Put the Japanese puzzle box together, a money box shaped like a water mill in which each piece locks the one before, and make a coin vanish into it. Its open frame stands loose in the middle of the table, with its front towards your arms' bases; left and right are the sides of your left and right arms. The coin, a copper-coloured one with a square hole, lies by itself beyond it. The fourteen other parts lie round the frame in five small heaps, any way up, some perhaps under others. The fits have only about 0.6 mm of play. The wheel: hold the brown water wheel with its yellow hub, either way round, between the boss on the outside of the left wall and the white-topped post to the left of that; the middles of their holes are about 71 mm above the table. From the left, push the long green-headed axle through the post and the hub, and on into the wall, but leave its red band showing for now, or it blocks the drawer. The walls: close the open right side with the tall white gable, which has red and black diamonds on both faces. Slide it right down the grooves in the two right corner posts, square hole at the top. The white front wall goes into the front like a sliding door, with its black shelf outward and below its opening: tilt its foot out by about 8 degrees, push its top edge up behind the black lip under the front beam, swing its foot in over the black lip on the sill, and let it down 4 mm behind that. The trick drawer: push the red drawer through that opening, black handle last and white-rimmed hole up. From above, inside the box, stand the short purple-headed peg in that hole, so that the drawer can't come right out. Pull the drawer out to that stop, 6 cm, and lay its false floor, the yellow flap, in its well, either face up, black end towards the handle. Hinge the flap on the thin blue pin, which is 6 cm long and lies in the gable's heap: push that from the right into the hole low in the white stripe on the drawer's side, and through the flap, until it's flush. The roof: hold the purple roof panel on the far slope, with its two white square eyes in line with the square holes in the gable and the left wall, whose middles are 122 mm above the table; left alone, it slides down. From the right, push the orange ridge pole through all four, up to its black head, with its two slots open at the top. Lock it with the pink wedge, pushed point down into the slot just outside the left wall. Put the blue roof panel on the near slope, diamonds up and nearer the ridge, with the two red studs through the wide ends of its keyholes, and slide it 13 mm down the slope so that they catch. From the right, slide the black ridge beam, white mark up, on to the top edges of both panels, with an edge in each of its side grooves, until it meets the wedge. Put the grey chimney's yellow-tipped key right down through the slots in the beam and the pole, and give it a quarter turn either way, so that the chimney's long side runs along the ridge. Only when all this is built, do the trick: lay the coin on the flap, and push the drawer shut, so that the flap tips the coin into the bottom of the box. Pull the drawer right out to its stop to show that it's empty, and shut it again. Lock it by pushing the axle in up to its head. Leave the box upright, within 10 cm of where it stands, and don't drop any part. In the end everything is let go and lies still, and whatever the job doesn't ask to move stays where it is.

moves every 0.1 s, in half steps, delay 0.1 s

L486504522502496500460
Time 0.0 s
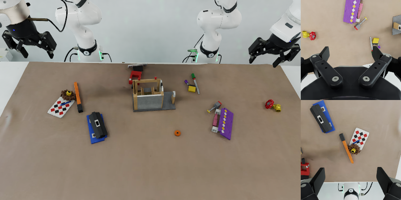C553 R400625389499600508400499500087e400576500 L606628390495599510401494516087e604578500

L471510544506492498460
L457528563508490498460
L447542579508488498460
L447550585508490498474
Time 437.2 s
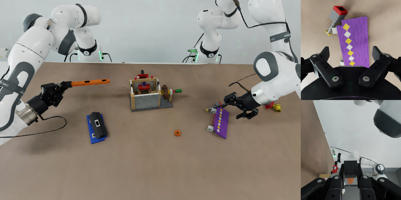C553 R406671400559500581500400500022e390634440 L596699380463592514582539459087e605587479

L491530468512480510500
L490526476510484510500
L490524482508488508500
L488522484506490508500
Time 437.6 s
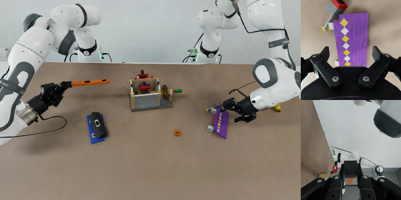C553 R406671400559500581500400500022e390634440 L595703378461591515584542465087e604589476

L486524484506492508500
L484524484504492508500
L484526484504492508500
L482526484502492506500
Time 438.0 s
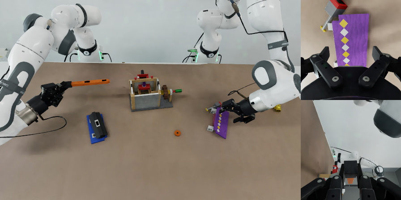C553 R406671400559500581500400500022e390634440 L594705379460590515584543466087e604590475

L484522484502492506500
L484518484502494506500
L486514486502494506500
L486512486502494506500
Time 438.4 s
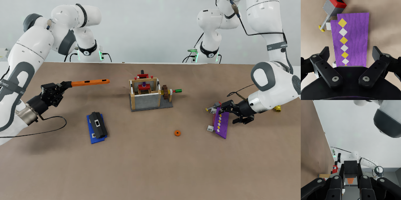C553 R406671400559500581500400500022e390634440 L594706378460590515584543466087e604590474

L486512486502492506500
L486512486502492506500
L490512488502494506500
L494510490
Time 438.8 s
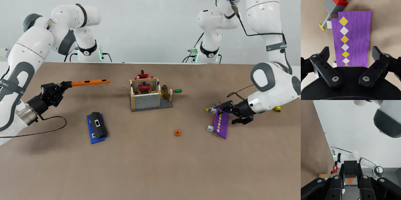C553 R406671400559500581500400500022e390634440 L593707378458590515584544468087e604591473

L498504490
L500498492
L502496494
L502494500
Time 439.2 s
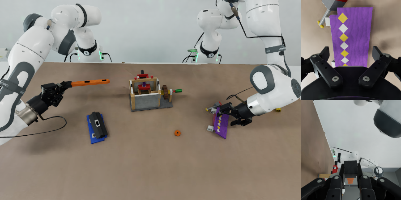C553 R406671400559500581500400500022e390634440 L592708376457589514584545469087e604592472

L502496502
L502498504
L500498506
L500498506
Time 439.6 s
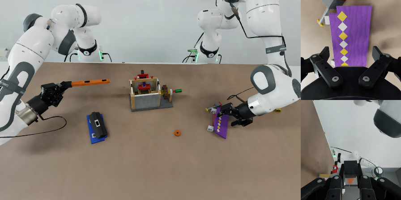C553 R406671400559500581500400500022e390634440 L593708376457589514584545469087e604592472

L498498504
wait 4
L498502502
L496506504
L496506504
L498506504
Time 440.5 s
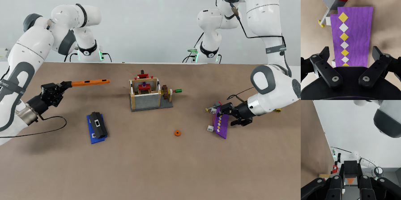C553 R406671400559500581500400500022e390634440 L592708377457589515583546469087e605592472

L498506504
L500506504
L500506504
L500506504
L500506504
L500504502
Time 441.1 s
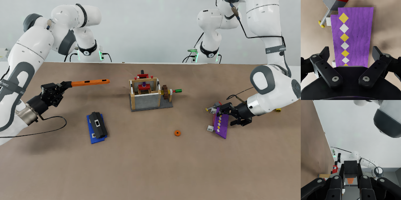C553 R406671400559500581500400500022e390634440 L592708377457589515583546469087e604592472

hold
hold
L498502498
L496504500
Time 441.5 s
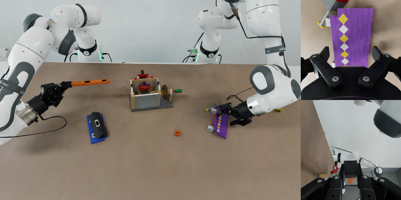C553 R406671400559500581500400500022e390634440 L592709377457589515584546470087e604592472

L496506500
L494508502
L494510502
L494510502
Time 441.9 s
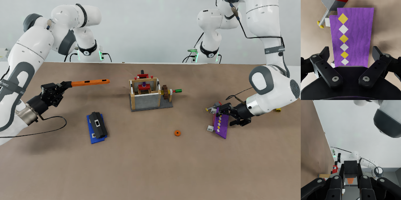C553 R406671400559500581500400500022e390634440 L591710377457589515584546470087e604592472

L496508500
L498506500
L498504498
hold
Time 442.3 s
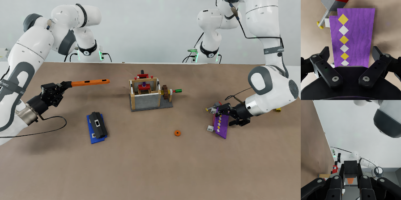C553 R406671400559500581500400500022e390634440 L591710378457589515584546470087e604592472

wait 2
L500502498500502498460
L500500498500502498460
L502500498500500498460
L506494500500500498460
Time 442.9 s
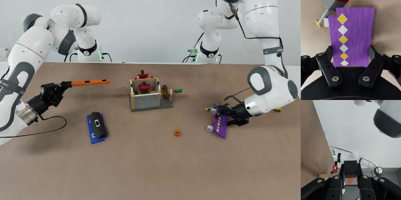C553 R406671400559500581500400500022e390634440 L590711378457589515584546469075e604592471

L506494500500500498460
L506494500500500498460
L506494500
L506494500
L506494500
L506494500
L504494500
L504494500
L504494500
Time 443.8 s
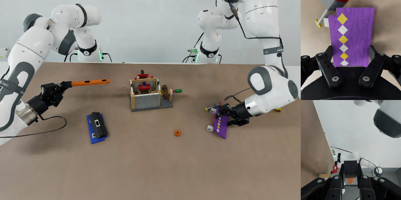C553 R406671400559500581500400500022e390634440 L591711377457589514584545469075e604592472

L502496502
L500496502
hold
hold
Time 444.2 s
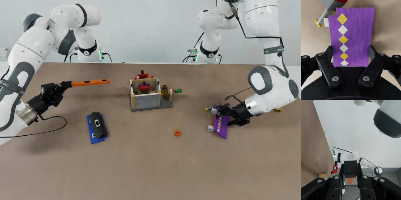C553 R406671400559500581500400500022e390634440 L591710377458589514584545469075e604592472

hold
L502490502
L502478502
L502458502
L500444502
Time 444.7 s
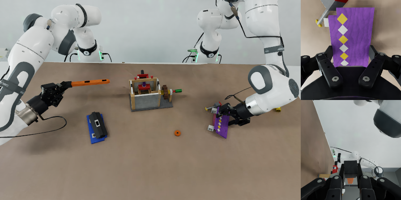C553 R406671400559500581500400500022e390634440 L591708377458590514584544469075e604591473

L488426506500506500490
L476418510500510500490
L446408517500520498490
L422402523498528496490
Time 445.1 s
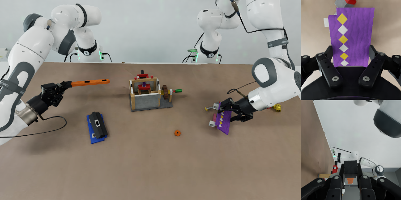C553 R406671400559500581500400500022e390634440 L589697378459590516583544464075e603588477

L400404526498534496490
L388408528498536496490
L382416530500538498490
L382424530502538498490
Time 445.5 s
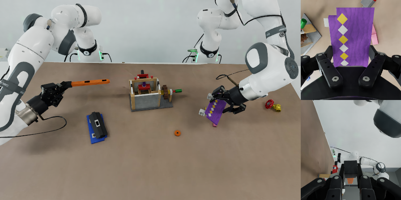C553 R406671400559500581500400500022e390634440 L573681382465591521575541449075e600585483

L392440526502534498490
L404452520502530498490
L412460519502528500490
L442476511502520500490
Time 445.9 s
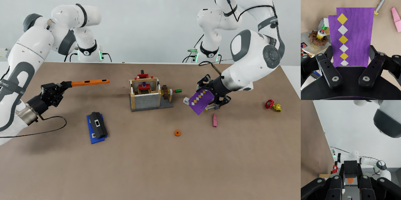C553 R406671400559500581500400500022e390634440 L557672387470592527566540437075e597584484

L440480511502520500490
L434480511504522500490
L420478513504526500490
L436486505504520500490
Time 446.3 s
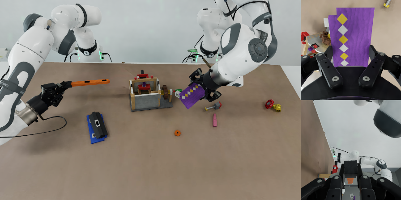C553 R406671400559500581500400500022e390634440 L548667391474592530560540431075e594585484

L430490503504520502490
L426494505504522502490
L414492507504526502490
L432496503504522502490
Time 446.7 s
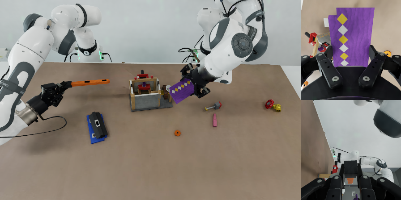C553 R406671400559500581500400500022e390634440 L538664393477591533553541425075e591586483

L428496503504524502490
L424498505506526502490
L412496507506530502490
L430500501506524504490
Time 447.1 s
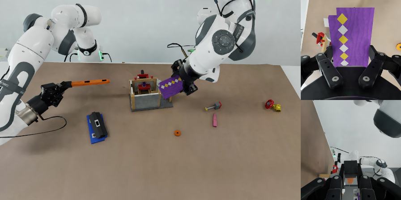C553 R406671400559500581500400500022e390634440 L527662396481591537544541421075e588588480

L426506501506526504490
L422508501506528504490
L412508507506532506490
L428508501506526506490
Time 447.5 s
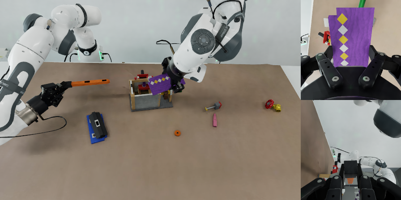C553 R406671400559500581500400500022e390634440 L516661399485590540535543417075e583592476

L426512501506528506490
L428516501508530506490
L426516501508532506490
L438516497508526506490
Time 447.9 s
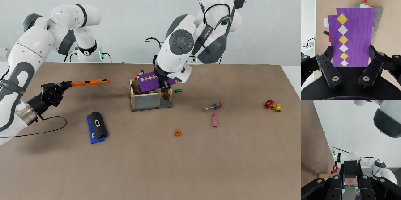C553 R406671400559500581500400500022e390634440 L506662402490589544524545414075e578598472

L450526493506522506490
L462532491506518508490
L468534492506516508490
L478526494506512506490
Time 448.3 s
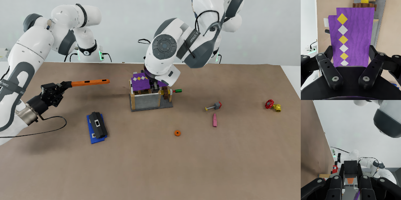C553 R406671400559500581500400500022e390634440 L500665402493589546517547413075e573603468

L484524494504510506490
L488524494504508506490
L492524494502506506490
L492528494502506506490
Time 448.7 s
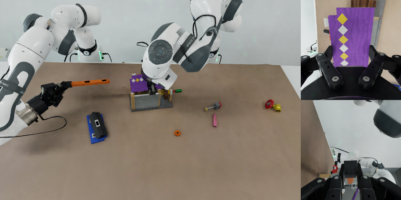C553 R406671400559500581500400500023e390634440 L499667402493588547516547413075e572605466

L492530494502506506490
L492534496502506506490
L492530496502504506490
L492526498502504506490
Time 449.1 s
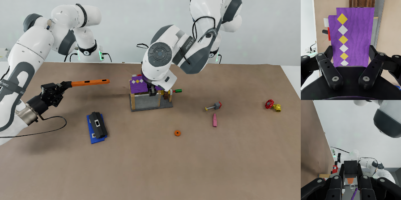C553 R406671400559500581500400500023e390634440 L499669402494588547515547413075e572606466

L492520498502504506490
L494516498502504506490
L494516498502504506490
L494516498502504506490
